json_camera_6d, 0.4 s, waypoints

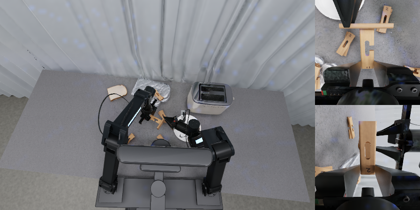R 50 86 950, -83 -39 41, -18 -50 -85, 27. L -38 73 963, 17 49 86, -54 77 -33, 27. Camera 1054, 1 -39 -92
{"right": {"position": [0.050, 0.086, 0.950], "rotation": [-0.534, 0.773, -0.342, -0.180, -0.499, -0.848], "gripper": 0.027}, "left": {"position": [-0.038, 0.073, 0.963], "rotation": [0.822, 0.409, -0.396, -0.543, 0.772, -0.331], "gripper": 0.027}}

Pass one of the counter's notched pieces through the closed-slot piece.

{"right": {"position": [0.050, 0.087, 0.950], "rotation": [-0.534, 0.773, -0.343, -0.180, -0.500, -0.847], "gripper": 0.015}, "left": {"position": [-0.036, 0.075, 0.965], "rotation": [0.817, 0.408, -0.408, -0.549, 0.767, -0.332], "gripper": 0.015}}
